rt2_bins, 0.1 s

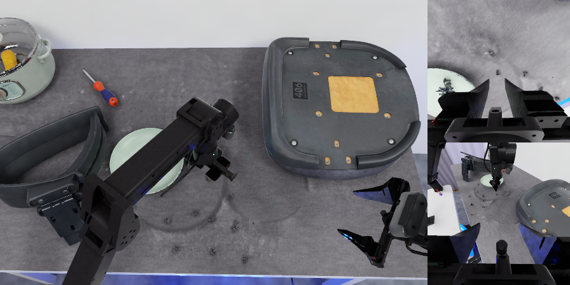R 228 -274 183, 42 71 -57, 86 -50 1, 87. L 378 24 55, 0 -1 -100, -65 -76 0, 34. Camera 11 -17 850, 49 3 -87, 2 -100 -2

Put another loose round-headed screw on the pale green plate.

0 128 128 128 128 128 128 0 128 128 128 128 128 128 155
